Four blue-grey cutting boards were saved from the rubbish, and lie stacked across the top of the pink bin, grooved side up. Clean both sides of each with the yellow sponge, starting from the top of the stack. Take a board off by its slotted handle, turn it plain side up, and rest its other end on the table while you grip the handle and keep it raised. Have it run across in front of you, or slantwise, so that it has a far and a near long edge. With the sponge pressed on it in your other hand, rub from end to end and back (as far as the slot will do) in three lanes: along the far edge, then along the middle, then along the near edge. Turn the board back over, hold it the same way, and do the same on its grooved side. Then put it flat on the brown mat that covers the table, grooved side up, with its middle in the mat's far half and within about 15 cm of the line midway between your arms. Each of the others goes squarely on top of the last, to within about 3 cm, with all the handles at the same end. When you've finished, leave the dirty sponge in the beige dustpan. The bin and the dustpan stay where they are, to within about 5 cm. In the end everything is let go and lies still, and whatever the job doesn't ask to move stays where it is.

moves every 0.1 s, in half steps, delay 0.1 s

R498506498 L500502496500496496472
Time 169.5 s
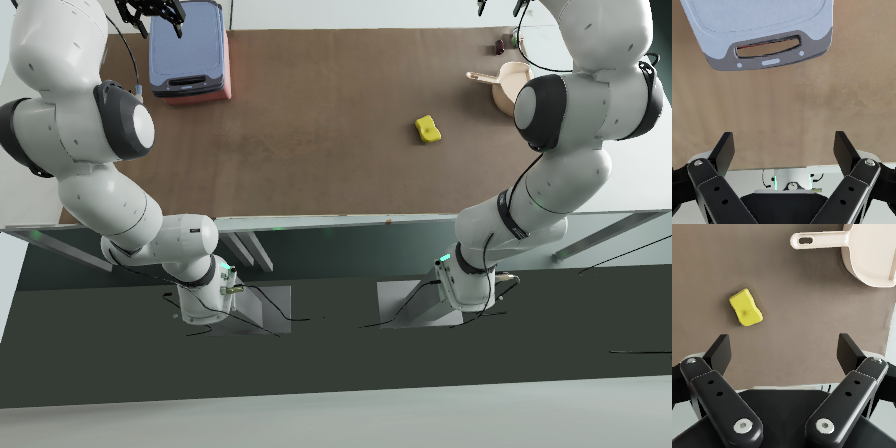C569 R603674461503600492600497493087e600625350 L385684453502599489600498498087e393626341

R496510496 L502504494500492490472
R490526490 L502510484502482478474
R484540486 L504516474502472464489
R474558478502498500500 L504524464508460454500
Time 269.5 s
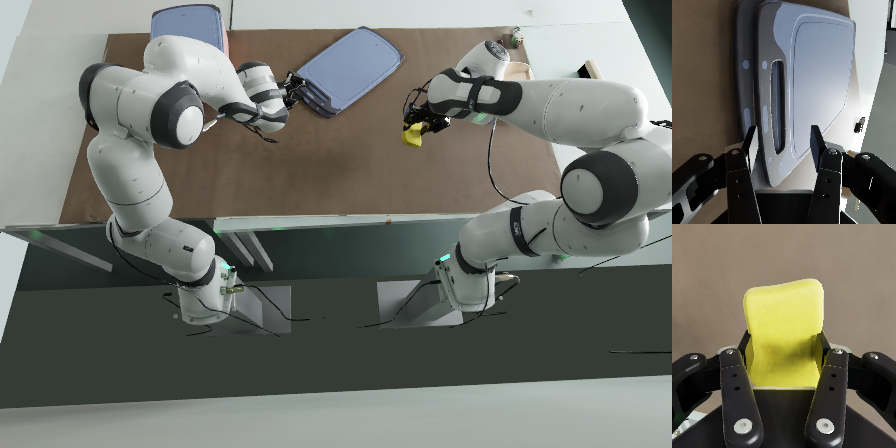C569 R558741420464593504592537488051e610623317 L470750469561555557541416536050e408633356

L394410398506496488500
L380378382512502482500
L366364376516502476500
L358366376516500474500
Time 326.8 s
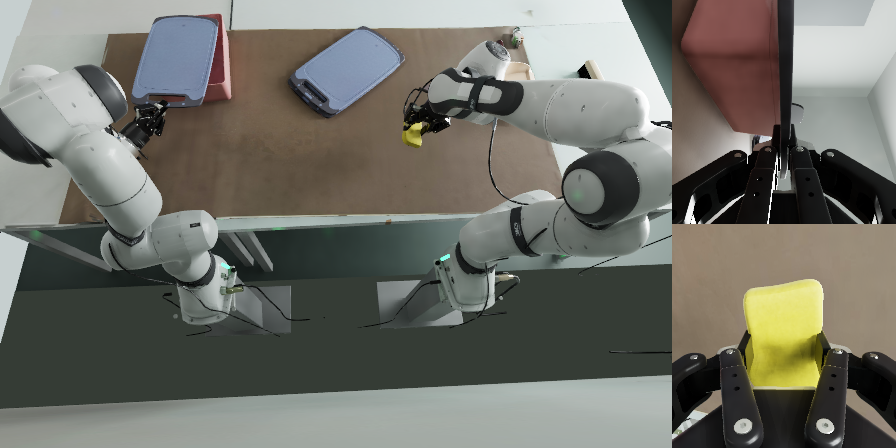C569 R558740420463593504592537488051e610623317 L363738448553500585499400501008e375634356

L492496506
L492496506
L492496506
L494496506
L494496506
L494496504
L496496504
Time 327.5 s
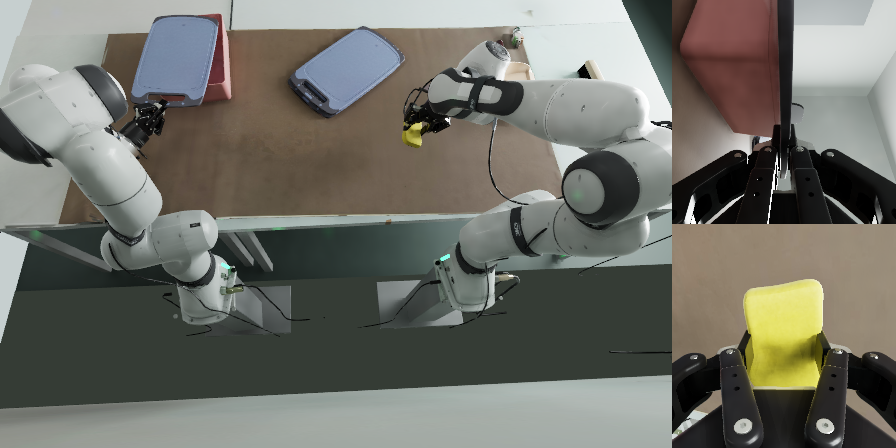C569 R558740420463593504592537488051e610623317 L363738449553500585500400500008e375634356

L496498502
hold
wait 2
L500498500500500500528
L500498500500500500528
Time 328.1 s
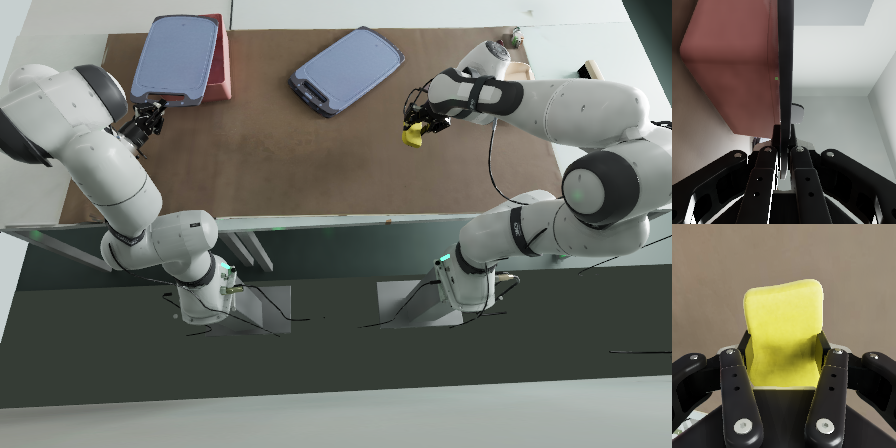C569 R558740420463593504592537488051e610623317 L362738449552500585500400500008e375634356

L500498500500500500528
L502500500500500500516
L504502498
L504502496
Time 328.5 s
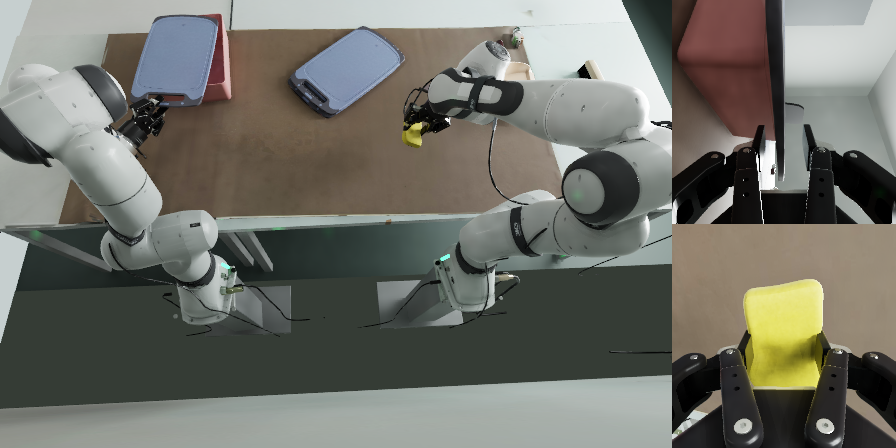C569 R558740420463593504592537488051e610623317 L362738449552500585500400500036e375634356

L504502496
L504502496
L504502496
L504502496
L504502498
hold
L514496496
L526492492500498502500
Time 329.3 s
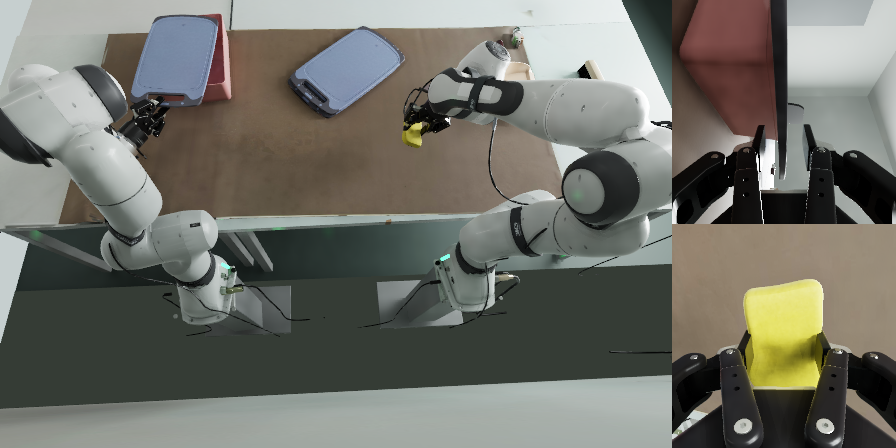C569 R558740420463593504592537488051e610623317 L362738449552500585500400500036e376634356

L522488512500476502500
L514486534500452502500
L506488544500444504500
L502492542500446504500
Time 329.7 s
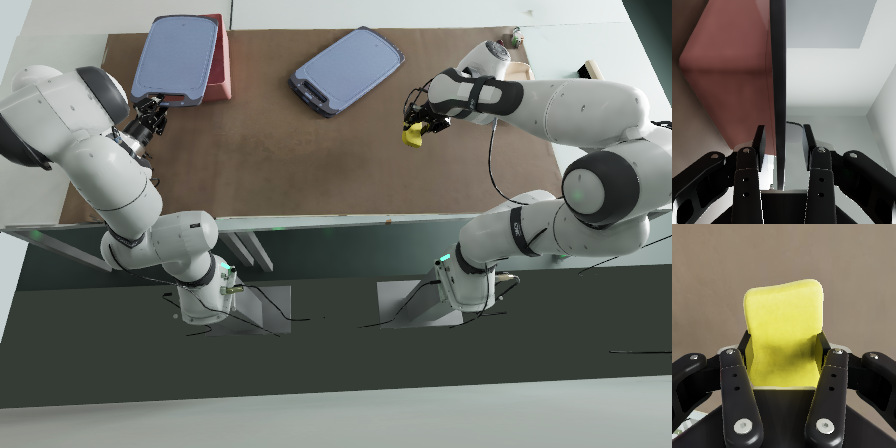C569 R558740420463593504592537488051e610623317 L363738454535500594499400500036e379632353

L498498530500466502500
L496506522500486502500
L494506514
L490506510
